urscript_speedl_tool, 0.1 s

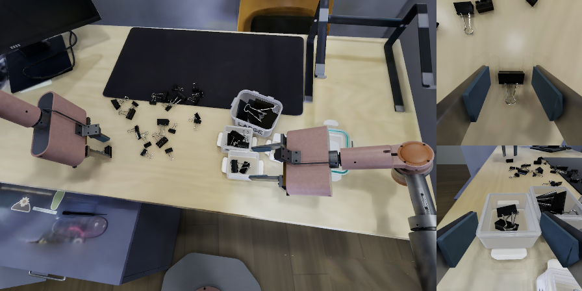R 57 524 181, -89 44 12, 13 0 99, 64. L -333 532 237, 26 96 5, 20 0 -98, 44. Camera 569, -6 91 40, 100 6 0

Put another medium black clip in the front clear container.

speedl(in_tool([0.000, 0.000, 0.000, 0.00, 0.00, 0.00]), a=5) # right
rq_move(61) # right
speedl(in_tool([-0.014, 0.001, 0.043, -0.01, -0.02, 0.00]), a=5) # left
rq_move(111) # left
